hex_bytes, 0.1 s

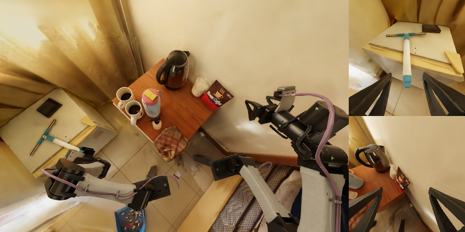R 381 423 178, -18 55 81, 98 -1 22, 90. L -495 862 -34, -82 46 34, 38 0 92, 60. Camera 743, 11 96 24, 99 -11 0

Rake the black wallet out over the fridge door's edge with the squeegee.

8008008008008008000007AE7F887680580A7FA557
